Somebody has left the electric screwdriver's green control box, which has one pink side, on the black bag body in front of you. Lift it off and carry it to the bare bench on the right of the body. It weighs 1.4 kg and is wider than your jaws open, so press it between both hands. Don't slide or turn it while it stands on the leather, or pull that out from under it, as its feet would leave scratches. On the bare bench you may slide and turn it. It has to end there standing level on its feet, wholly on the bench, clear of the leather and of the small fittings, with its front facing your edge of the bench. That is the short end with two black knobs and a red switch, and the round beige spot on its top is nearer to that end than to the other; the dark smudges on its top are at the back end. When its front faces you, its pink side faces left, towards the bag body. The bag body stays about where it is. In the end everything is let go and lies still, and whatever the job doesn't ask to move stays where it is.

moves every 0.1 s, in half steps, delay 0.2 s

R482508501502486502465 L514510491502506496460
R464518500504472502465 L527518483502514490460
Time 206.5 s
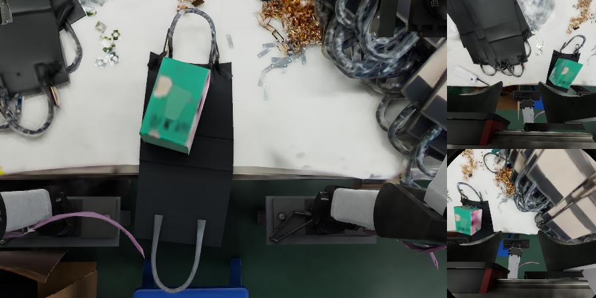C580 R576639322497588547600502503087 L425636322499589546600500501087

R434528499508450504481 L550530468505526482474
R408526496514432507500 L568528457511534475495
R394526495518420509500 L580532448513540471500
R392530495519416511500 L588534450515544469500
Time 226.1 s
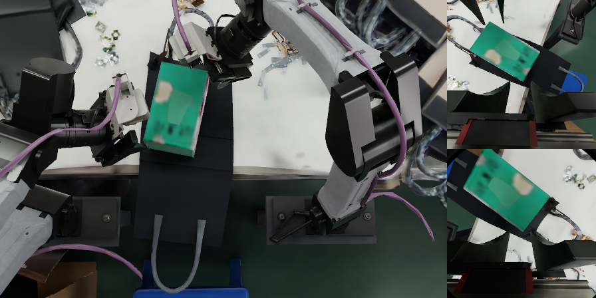C580 R506692319442574467456506589051 L475683289577561518532488406049

hold
hold
hold
hold
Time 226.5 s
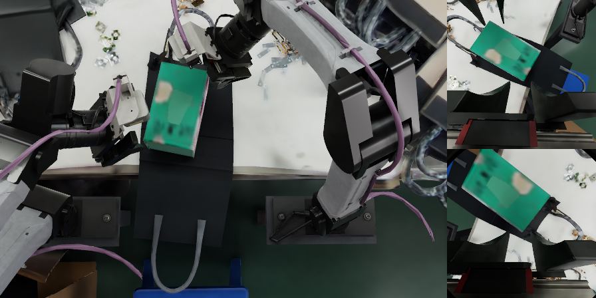C580 R506693320443574466456507589051 L475683289577561519532489406049

R498504490 L502536492492502502500
R495508480500504500500 L505572486484504505500
R493524474496504498500 L503592484482502505500
R495534470492504496500 L501590486484498505500
R487520471496502496500 L506566496490496504500
R483508473498502498500 L512544503492496502500
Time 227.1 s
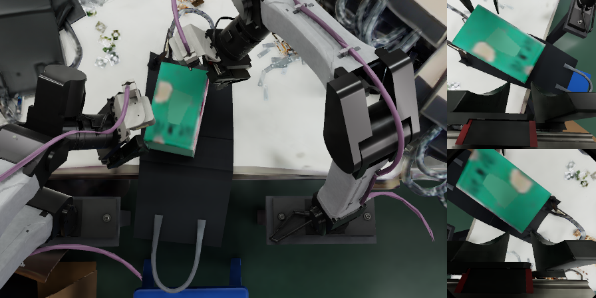C580 R505695320442574467457507590051 L475694288576563516530487406049

R478500467496502500500 L517516515496496500500
R476494463494500502500 L519496519500496500500
R469488447486498509495 L517474527510498498496
R461484438479496517495 L514458537518496495500
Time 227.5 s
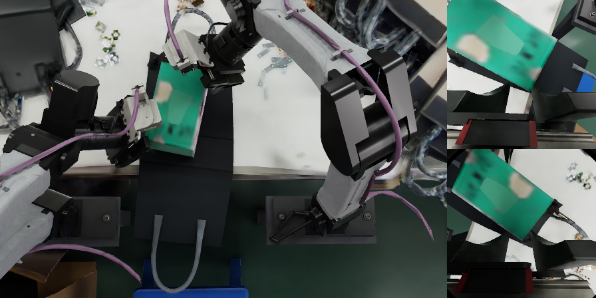C580 R503697318443575467457507590051 L478700290576563516530487406049

R457480430475496521491 L514450545522496493491
R448474414467494526491 L517442551524496493492
R444472409463494528492 L517436555526496491494
R439470403461492530495 L517430563530494491500
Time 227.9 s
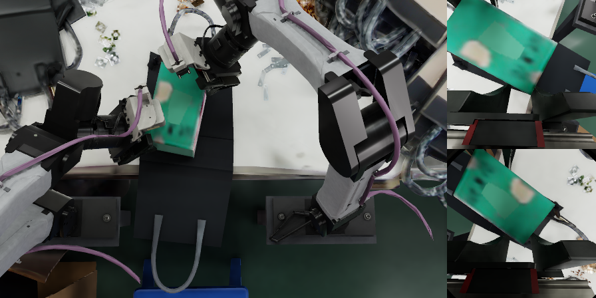C580 R501697317443575466456507590046 L479700290576563517530489405042

R439470405461494530506 L515432563528494491500
R439470405461494530500 L515432561528494491500
R439470405461494530500 L517432561528494491500
R439470405461492530500 L517432561528494491500
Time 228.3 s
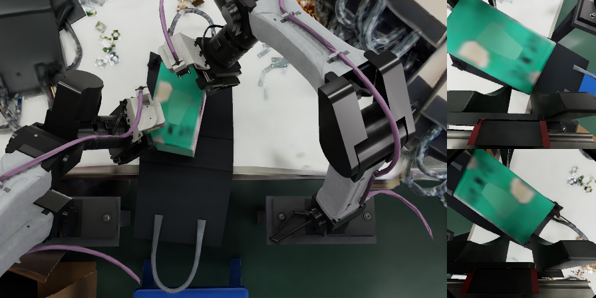C580 R501697317443574466456507590046 L479700290576563516529489405040

R441470405461492530500 L515432563528494491500
R439470405461494530500 L515432561528494491500
R439470405461494530500 L517432561528494491500
R441470405461492530500 L517432563528494491500
R439468403461492530500 L515432563528494491495
R439466403462492532500 L515432563528494491495
R439464403462492532500 L515432563530494491491
R437460401462492532500 L515432565530494493491
R437460401462492534500 L515432565530494493491
R437458401462492534500 L513432569532492492491
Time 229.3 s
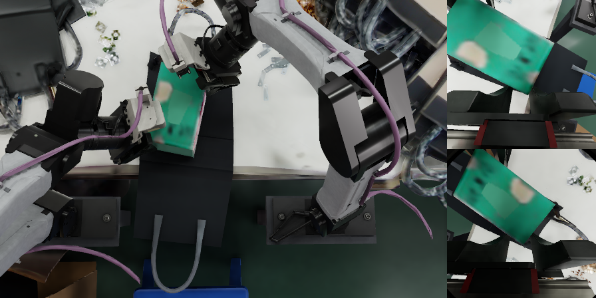C580 R501697317442574466456507590046 L479700289577562515528488405033

R437458401462492534500 L513432571532492492491
R437458401462492534500 L512432574532490492494
R437458401462492534500 L512432576534490494500
R437458401462492534500 L512432576534490494500
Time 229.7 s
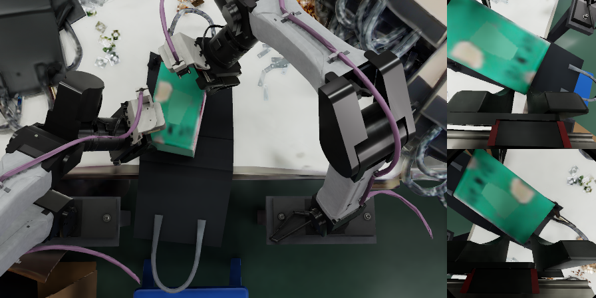C580 R501697317442574466456507590046 L480700288577562513527486405024

R437458401462492534500 L512432576534490494500
R437458401462492534500 L512432576534490494500
R437458401462492534500 L512432576534490494500
R437458401462492534500 L512432576534490494500
R437458401462492534500 L514432573534490494495
R437458401462492534500 L513434569532492492506
R437458401462492534500 L515434567532492492500
R437458401462492534500 L517434563532494492506
R437458401462492534500 L517434563532494490500
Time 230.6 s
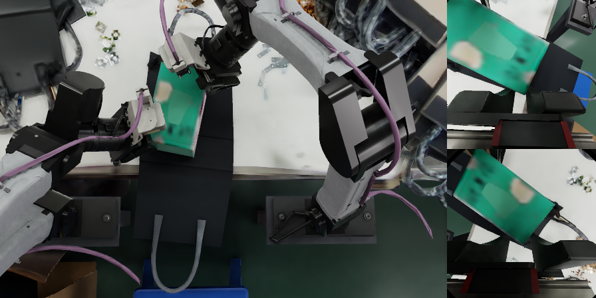C580 R501697317442574466456507590046 L480700288578562512527486405022

R437458401462492534500 L517434561530494491500
R437458401462492534500 L517436561530494491506
R437458401462492534500 L517436563532494490500
R437458401462492534500 L515436563532494490500
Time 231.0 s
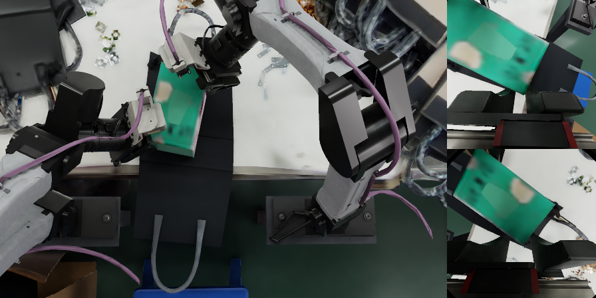C580 R501697317442574466456507590046 L480700288577562512527486405020

R437458401462492534500 L515436565532494490506
R437458401462492534500 L515436565532494490500
R437458401462492534500 L515436565532492492500
R437458401462492534500 L515436565532492492506
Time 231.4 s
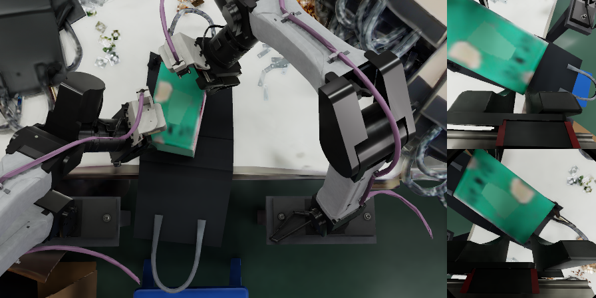C580 R501697317442574466456507590046 L480700287578562512526485405018

R437458401462492534500 L515436565532492492500
R437458401462492534500 L515436565532494490500
R437458401462492534500 L515436565532494490506
R437458401462492534500 L515436565532494490500
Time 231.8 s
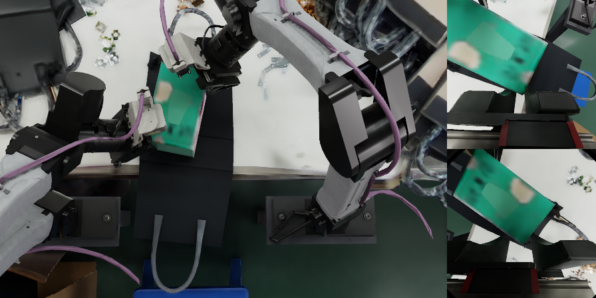C580 R501697317442574466456507590046 L480700287577562512526485405016

R437458401462492534500 L515436567532492492500
R437458401462492534500 L515436567532492492506
R437458401462492534500 L515436567532492490500
R437458401462492534500 L515436567532492490500
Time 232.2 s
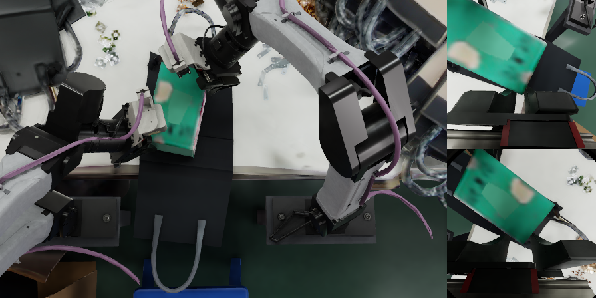C580 R501697317442574466456507590046 L480700287578562512526485405015

R437458401462492534500 L515436567534494490506
R437458401462492534500 L515436569534492492500
R437458401462492534500 L515436569534492492500
R437458401462492534500 L515436569534492492500
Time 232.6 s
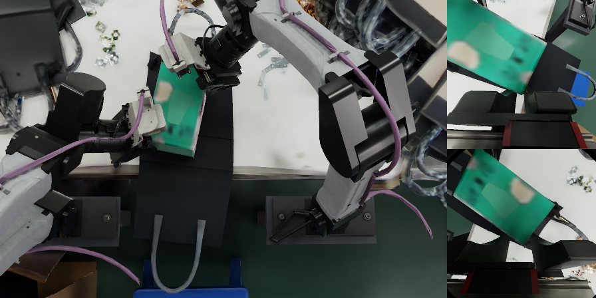C580 R501697317442574466456507590046 L480700287578562511526484405013

R437458401462492532500 L515436569534492490500
R450468420471492525509 L511452554526496493514
R463476442481494519500 L508468536518498495508
R472482453485496515500 L503480524514500495516
R480486467490496510500 L498492508506502494510
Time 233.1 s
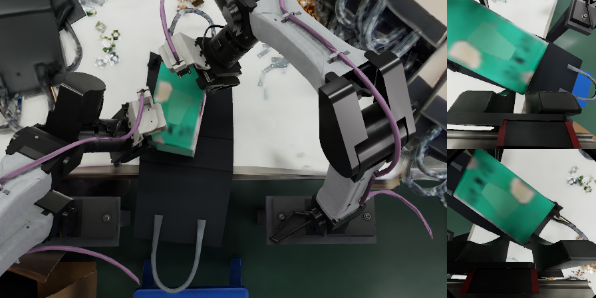C580 R501697317442574466456507590046 L480700288577562513527486405021

R482488467490496510500 L490492508513498489525
R484490469490496508500 L486494505517498485518
R484490469490496508500 L492488508519496485527
R484490469490496508500 L503484512517494485517
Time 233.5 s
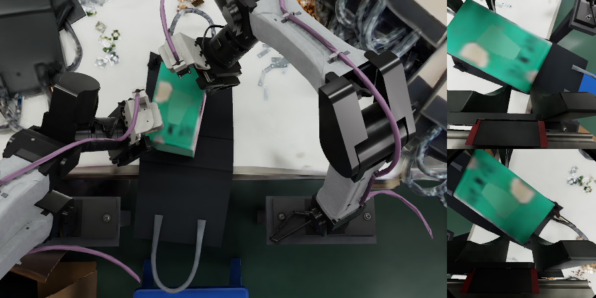C580 R501697317442574466456507590046 L478699290578559518528492404046

R484490469490496508500 L511476513513494487522
R484490469490496508500 L513474513510494490513
R482490469490496508500 L513486513502494494507
R484490469490496508500 L510500510494496498500
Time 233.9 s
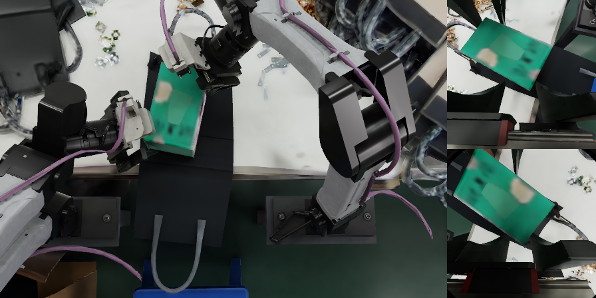C580 R501697317442574466456507590046 L479696293582550528530503405077

R484492469490496508500 L505504514494496500500
R484492467488496509500 L501498522498494500500
R478490449483496511507 L496478540510488502500
R469488435475494513500 L489462559520480505500
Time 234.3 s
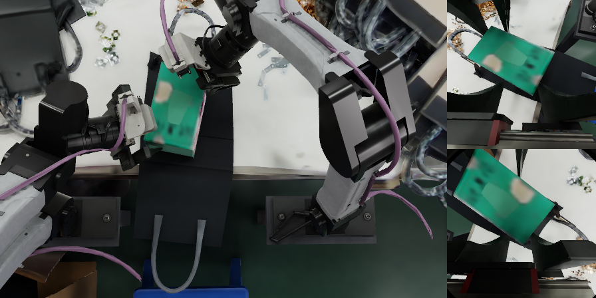C580 R501697317442574466456507590046 L480695294583548529531503405081

R464486420469492518500 L482450575528474507500
R457482404463492520506 L476438591534468508500
R453480394457492522500 L473432599538466508500
R448478382451490524500 L469426608543462510500
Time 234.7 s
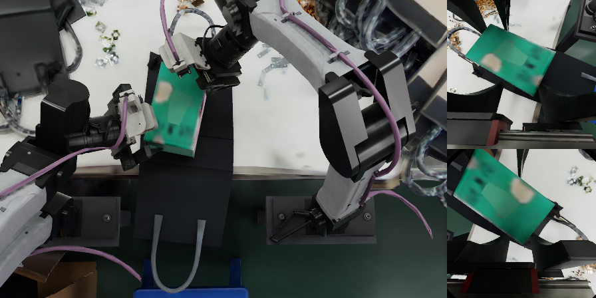C580 R501697317442574466456507590046 L480696294583549528531502405082

R450478384453490524500 L469426608543464510500
R450478384453490524500 L469426606541464510500
R450478384453490524500 L471426606541464510500
R450478384453490524500 L471426606543464510500
R450478384453490524500 L471426606541464510500
R450478384453490524500 L471426606541464510500
R450478384453490524500 L471426606543464510500
R450478384453490524500 L471426606543464510500
R445466393455490528500 L473404611546464504500
R439454399460490534500 L478384617552462499500
R431436399462488540500 L482358617558464495500
R423420400462488544500 L488332617564468489500
R421398402464486546500 L487316613564468489500
R419376404468486550500 L489300609563470487500
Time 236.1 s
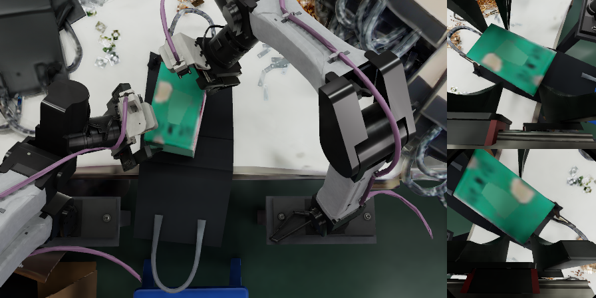C580 R501697317442574466456507590046 L480696295582549530532503405083

R417364408470486549500 L489292609561470487500
R418356410472488551500 L489290607562470489500
R419374406466488550500 L489318603554472491500
R421396400462488546500 L487346599546472494500
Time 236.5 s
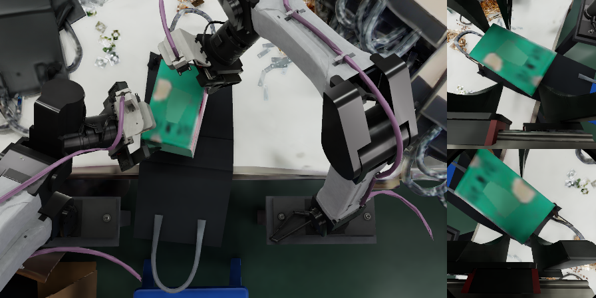C580 R501692317442574466456508590045 L480690294582549531533504406083

R423410398460488544500 L487360597546472494500
R423416400462488546500 L487364599546472494500
R419416404464488546500 L489364601550472494500
R419416404464488546500 L489362601550472494500
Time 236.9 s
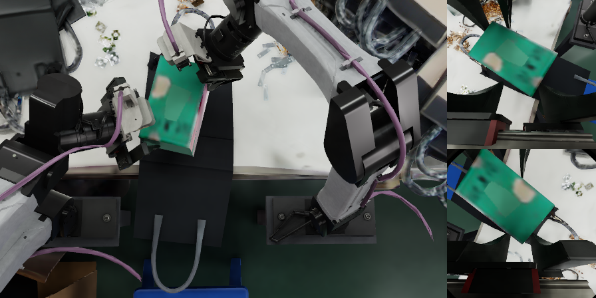C580 R502688316442574465456508590045 L479687294581550530533503406083

R419418404464488546500 L489362601550472492500
R419418404464488546500 L489362601550472492500
R419418404464488546500 L489360601550472492500
R419418404464488546500 L489362601550472492500
R439404403466494550500 L511362606548482494500
R457390400470502551500 L531362611544490494500
R479392397470508551500 L552360614546498492500
R489402398468514552500 L564358617551502487500
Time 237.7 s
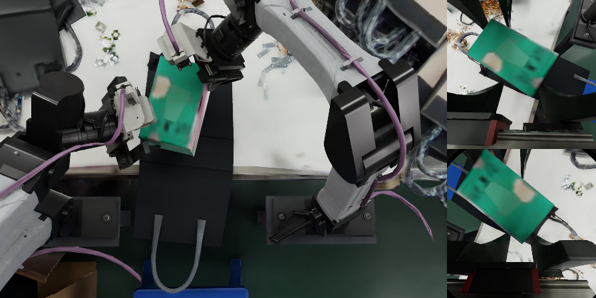C580 R503687316442574466457507590045 L480688294581552528532501405083

R493422404466516552500 L580354618553508483500
R496436408466518550500 L592352616551512481500
R494438410468516552500 L602350613551516478500
R492436416473516553500 L609346611551518474500
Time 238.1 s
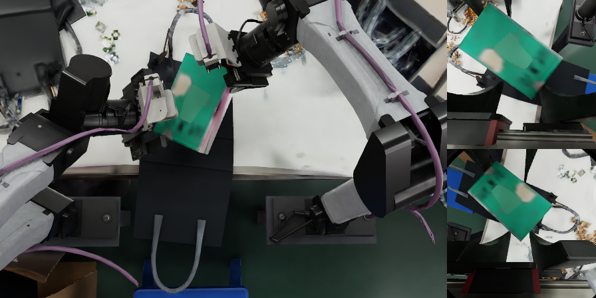C580 R514683314436573477470504595045 L488689297582554517520502402083

R488436422477516553500 L615346609549522472500
R486440427479516555500 L619346604547524470500
R485442431483516555500 L625346600546526466500
R485444433485516557500 L631348592544528464500
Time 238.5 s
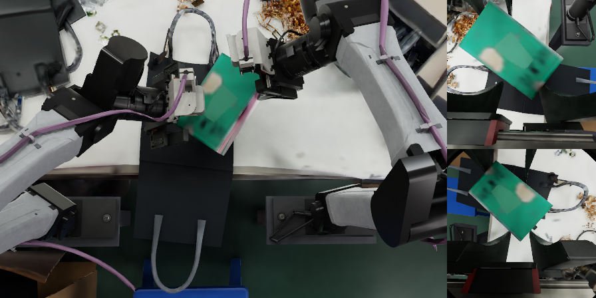C580 R528683312433573489488504599045 L499689300583555504503503400083

R483448439487516557500 L634348586542532462500
R483450445491516555500 L638348579542534460500
R482454451493518554500 L640346573540536458500
R482456457497518554500 L645346567538538456500
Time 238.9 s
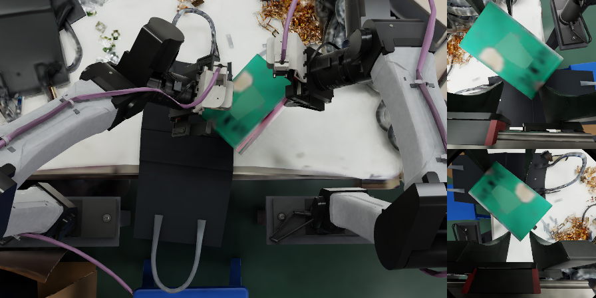C580 R541683310432574501505503600045 L511689303583555490486503401083

R482462461497520552500 L647348559536542454500
R484468465498522550500 L649348551534544450500
R482480467496522550500 L650352541532546448500
R485492471494524550500 L652356529527548445500
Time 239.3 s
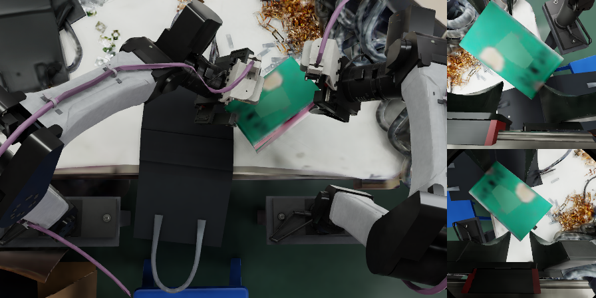C580 R554684307433573512522504597045 L523690305580555476470503405083

R479500473494522550500 L645358521523546445500
R473506477492522548500 L639356511519546443500
R457504480494518548500 L622352506515540441500
R447500483494514548500 L612346503513534439500
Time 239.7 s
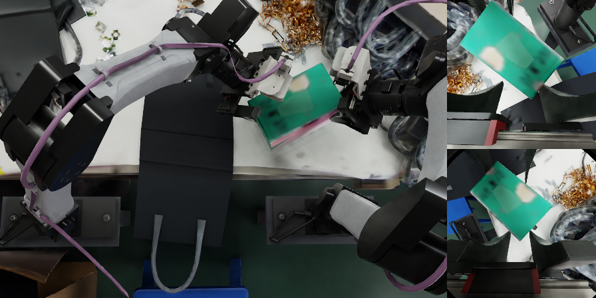C580 R565687304435573521537506593045 L534693308575556464455503411083

R431504485496508546500 L594352497509526441500
R419512486494504546500 L584364494509522443500
R415512482494502546500 L580374496509522445500
R411508478492502548506 L578386496509520447500
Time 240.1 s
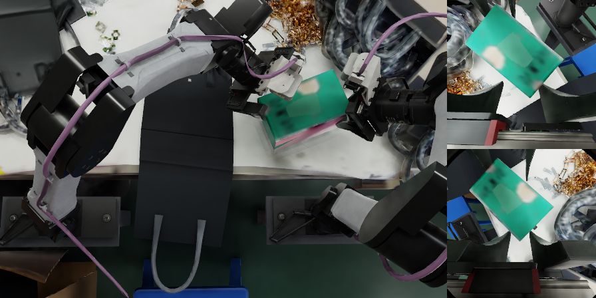C580 R570692303436573524543508590045 L538695309573556461451504413083

R411502476492502546500 L572402497510518453500
R413498478492502546500 L568418499510516459500
R419498474490502541500 L560436499510514467500
R426502470488502537506 L554454501511512473500
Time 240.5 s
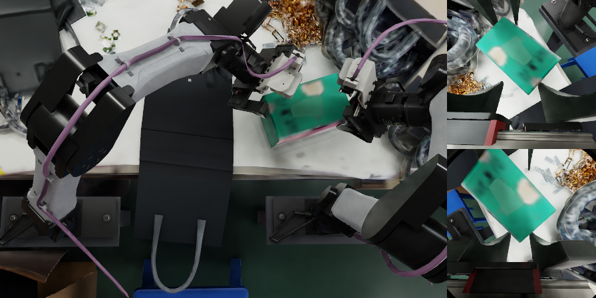C580 R571696302438575523542507590044 L539695310575554462451506413083

R426502470488502537500 L554452501511512473500
R424502470488502537500 L554452501511512473500
R424502470488502537500 L554452499511512473500
R424502470488502537500 L554452501511512473500
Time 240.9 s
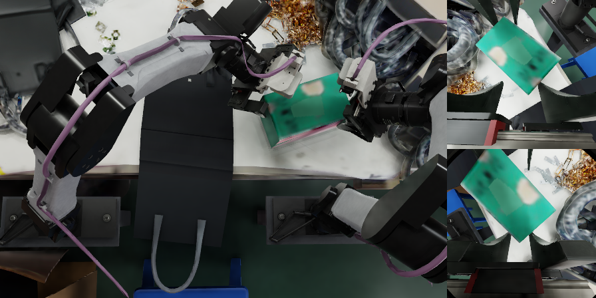C580 R572696303439575523542506590043 L539695310575554462452506413083

R424502470488502537500 L554452501511512473500
R424502470488502537500 L554452501511512473500
R424502470488502537500 L554452501511512473500
R424502470488502537500 L554452501511512473500
R433498471490502535514 L545448516515508477500
R443492473491504530500 L535444528519502481500
R450496464491506524496 L532452538517500483500
R460500458493510518488 L528462547517498485500
R456496450493516520500 L530464549517498483500
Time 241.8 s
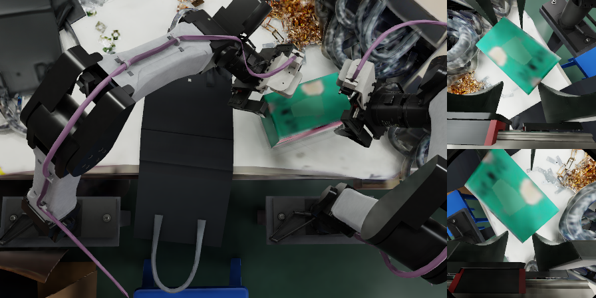C580 R571696301438575522542508590056 L539695310575554462452506413083

R451494448491520524504 L536466546515500481500
R448490454491524528505 L542468540511502481500
R446488463491528530500 L546470532509504482500
R445486471492530534500 L551470522505508480500
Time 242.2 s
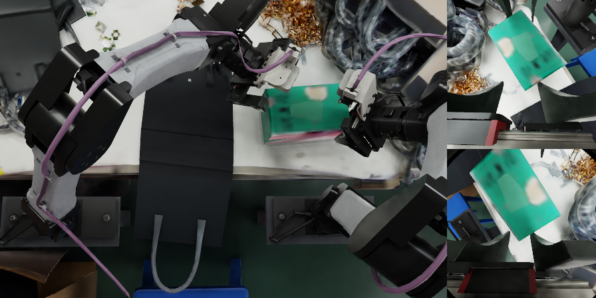C580 R571696296440576525548509587048 L538695313577554465454508412083

R443482479494534536500 L555470511501510480500
R441478485494536538500 L558470503499512480500
R439476489494538540500 L560470493497512480500
R436472497492538544500 L563470483495514480500
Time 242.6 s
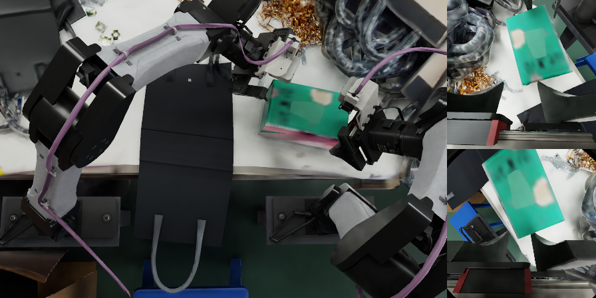C580 R568696290440575529559517579052 L540695319579553469456512411082

R436470503494540546500 L563470473491516480500
R436468509496538548500 L562470465489518481500
R437468515498534546500 L562468457485520481500
R447470523504524542500 L558460447485522481500
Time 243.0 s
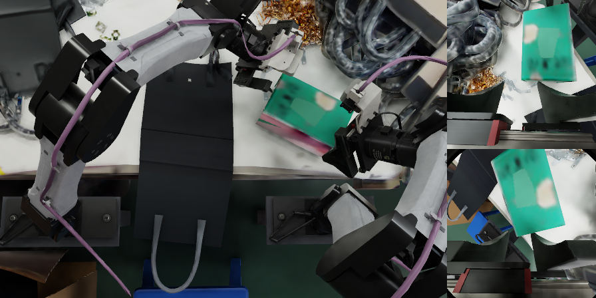C580 R564694286440573532570528566052 L542694324581552472458518411081

R455474528510516538500 L553450437483524481500
R459476528514510533500 L551452433483524481500
R461474528516508531500 L551452433483524481500
R461474528517508529500 L551452431483524481500
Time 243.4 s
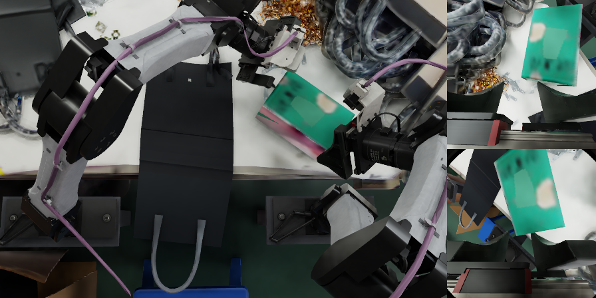C580 R562694285439572534574536557052 L543694326581551473458520411081

R461474530517508529500 L551452431483524481500
R461474530517508529500 L551452431483524481500
R461476528517508529500 L551452431483524481500
R461476528517506529500 L551452431481524481500
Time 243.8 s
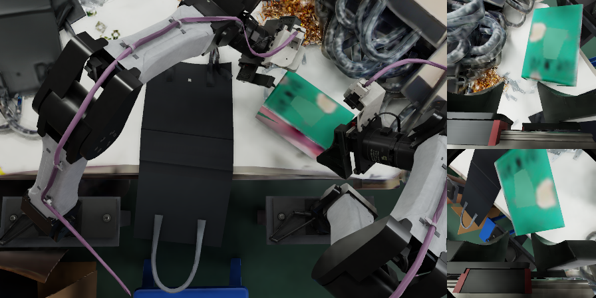C580 R562694285439572534574536557052 L543694326581551473458520411080

R461476528519506529500 L551452431481524481500
R488488511509500514500 L519472469492512490488
R514502491498496498500 L488490507502500500488
R544506490493468482500 L466482496504494502477
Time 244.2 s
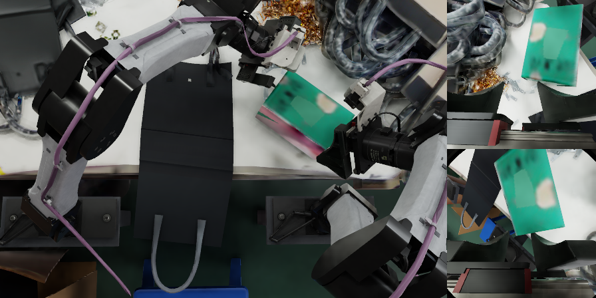C580 R562694285439571534574537556052 L543694326582551473458520411078

R576508488488438467500 L443476483504490504484
R601508511494426464484 L426472458504484506475
R609508527500424468484 L421470448504480506483
R599504559517442481475 L423482430500476510474
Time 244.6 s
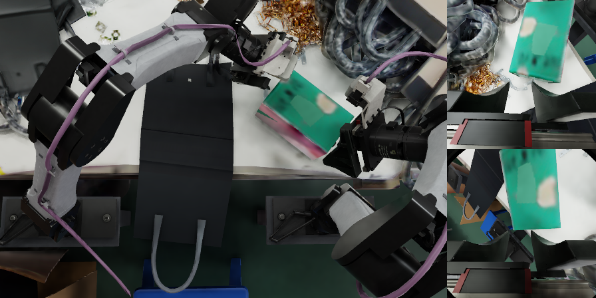C580 R566693284435573520565540565048 L538695321580554474459518411050

R584502584530460495483 L426494419499472514483
R551504594534476504477 L452504416497472516478
R523504597537488512486 L478506413495472516487
R484504577536492508493 L529522443493474516493
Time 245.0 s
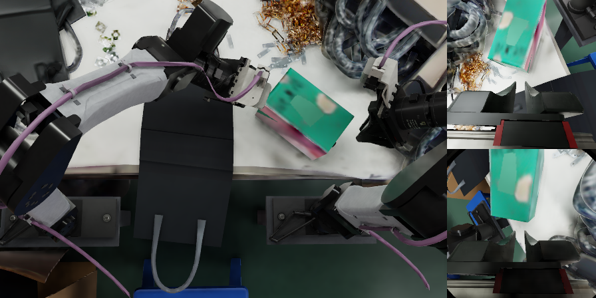C580 R579693295435575508547532582017 L525693308580558484467520408017

R457504560538490500500 L567538469491474520500
R449508524528490497500 L570534499491480516500
R454510496516490495500 L563522519494484510500
R474514469498504498500 L545486552506488498500
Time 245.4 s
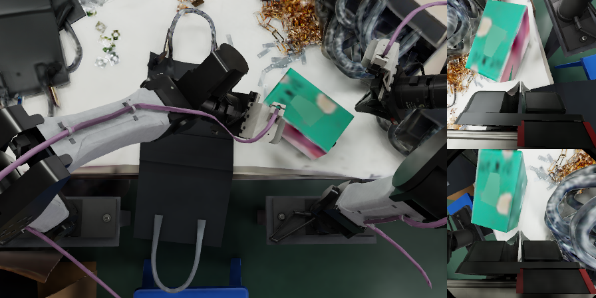C580 R577695307431570517540517590002 L529697296576564488471516406003

R486514451484514501500 L532468573514490491500
R496510450480524505500 L523474565513496489500
R496510450478528507500 L515484559512498489500
R494508450478532509500 L521490553512500489500
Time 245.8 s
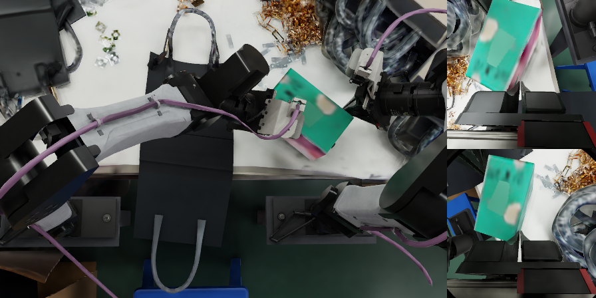C580 R571695304431569519539514591002 L535697300575565492475516405002

R487506449479534511500 L525488555511502487500
R482504451479536513500 L531486555511502487500
R478504453479538513500 L535484552509504488505
R474504455479536515500 L540482548509504486505
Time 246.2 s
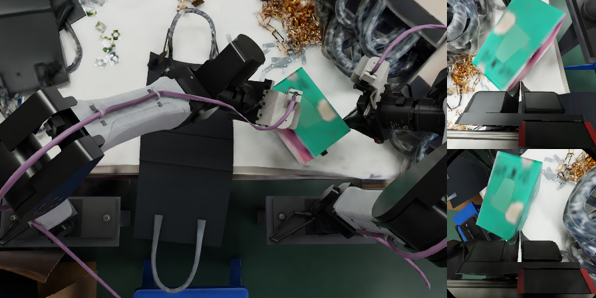C580 R571696299431568524551522583002 L535698305577563494476520405002

R472504459479536515500 L544480544509506486500
R470504465483534515500 L544480534507506486500
R471504471483532515500 L545478528507506486500
R477504479487524513500 L541468520505506486500
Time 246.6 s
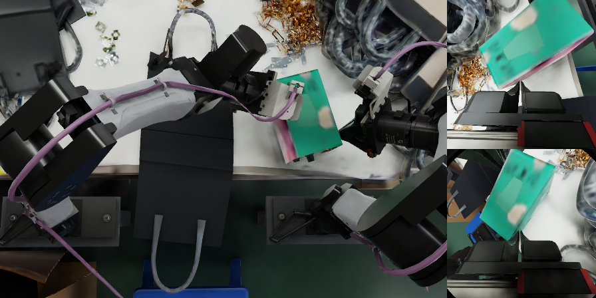C580 R568696293432566531562530573001 L538699310579561495476524406003

R483508487487516513500 L537458514505506486500
R488508491490512510500 L533460512505506486500
R490506490492508508500 L531464511503506486500
R492506492494508506500 L529464511503506488500
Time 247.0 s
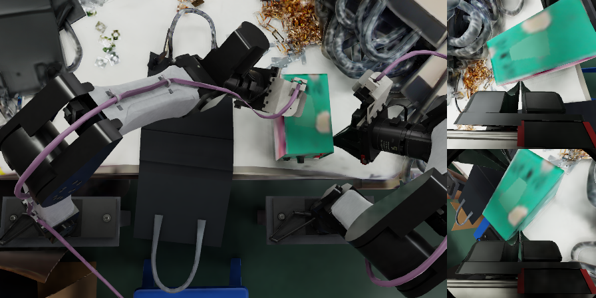C580 R566696291432565533566536565001 L540698312580559496476527407003

R494506492494506506500 L528466509503506488500
R492506492494506506500 L526466509503506488500
R492506492494506506500 L526466509501504488500
R494506494496506504500 L524470507502504490500
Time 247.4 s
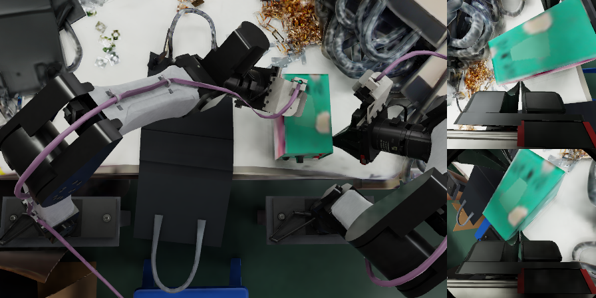C580 R565696291432565534567537565001 L540698312581559496476528407003

R498504496 L516484503500504494500
L506498500
L500506498
L498508498
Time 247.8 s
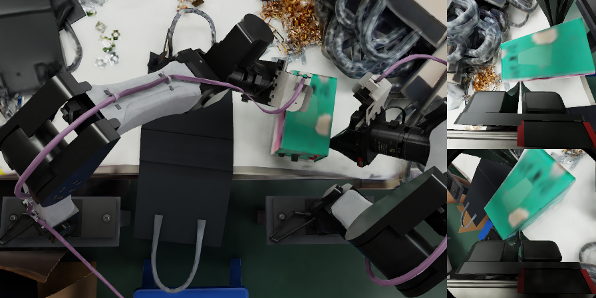C580 R564696289431564534567540562001 L544693314584554496476531408003

L498508498
L498508498
L498508500
L498508500
L498506500
L498504500
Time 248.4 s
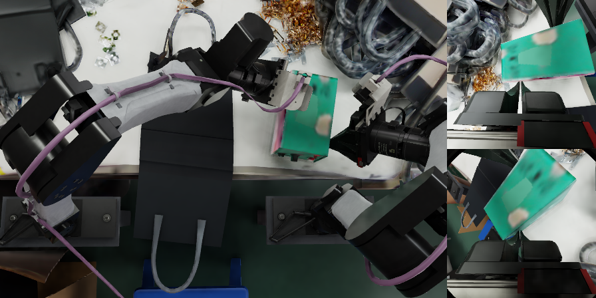C580 R564697289431564534568540562001 L544693314584554495475530408003

L498502500
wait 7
R510496502500500496500 L487500487
R520492501502500492500 L477500475500502500500
R538482504503498486511 L465502446500506500500
R555474509505496480511 L456498420500510498500
R571464521507494472524 L463486400502514496500
